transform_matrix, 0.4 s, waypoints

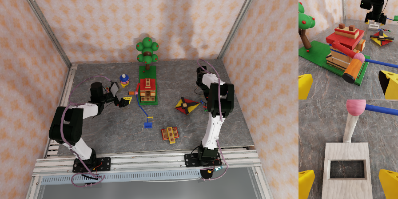R 406 -449 42, 4 -64 -77, -100 -6 0, 92. L 376 112 139, 43 -87 -24, -89 -45 0, 92. Camera -175 4 956, 52 -3 -85, -5 -100 0
right matrix: 0.045 -0.998 0.036 0.406 -0.770 -0.057 -0.636 -0.449 0.637 0.001 -0.771 0.042; gripper: 0.092
left matrix: 0.112 -0.894 0.434 0.376 -0.216 -0.449 -0.867 0.112 0.970 0.003 -0.243 0.139; gripper: 0.092

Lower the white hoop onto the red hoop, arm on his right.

right matrix: 0.047 -0.998 0.035 0.405 -0.769 -0.059 -0.637 -0.459 0.638 0.003 -0.770 0.018
left matrix: 0.113 -0.894 0.433 0.376 -0.216 -0.447 -0.868 0.112 0.970 0.004 -0.244 0.139; gripper: 0.093
